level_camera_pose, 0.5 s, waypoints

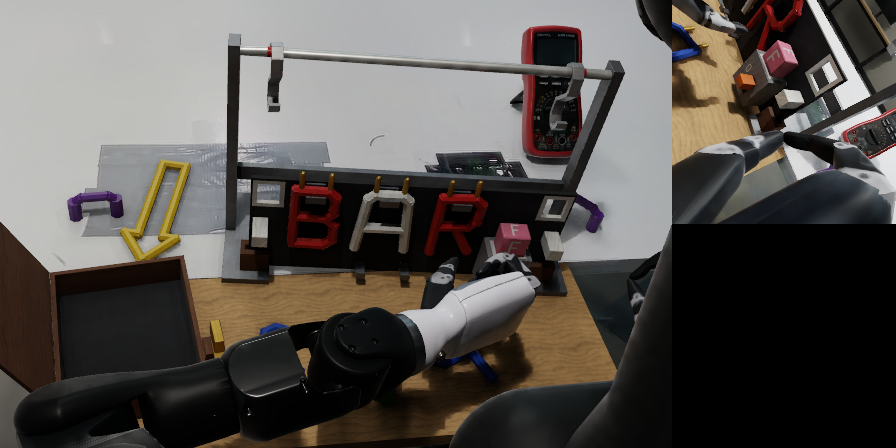R 366 601 567, -65 35 67, 31 -68 66, 0, tips -6 97 165, -5 127 173, -16 96 119, -34 97 119, -51 98 109. L 217 618 582, 15 15 98, 99 1 -15, 49, tips -14 86 171, -16 155 177, 1 103 122, 22 107 121, 38 110 118. Camera 719, 7 70 71, 99 -10 0
R591650392435535567531432566000t500500500i500500500m500500500r500500500l500500500 L554655395515515598599501485049t500500500i500500500m500500500r500500500l500500500

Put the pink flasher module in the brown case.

R591650392435535567532432566000 L565656401513512598599500486055t500501500i500499500
